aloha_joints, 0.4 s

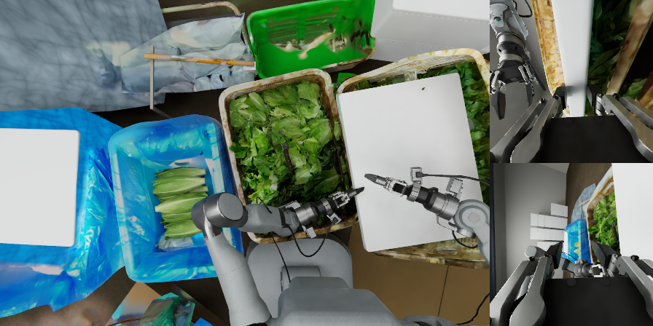R joints -146 0 98 116 147 -37 -11, 423 -136 682, 35 89 -30, 6 -34 -94, 57. L joints 158 70 -64 -109 1 27 -58, 377 -152 543, 45 -89 1, 2 0 -100, 31. Camera 440 194 1684, 2 6 -100, 0 -100 -6
[2.751, 1.216, -1.122, -1.897, 0.015, 0.468, -1.012, 0.31, -2.546, -0.004, 1.712, 2.021, 2.571, -0.639, -0.195, 0.57]

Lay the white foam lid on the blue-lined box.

[2.604, 1.107, -0.977, -1.999, 0.047, 0.378, -1.085, 0.00, -2.546, -0.004, 1.712, 2.021, 2.571, -0.639, -0.195, 0.58]
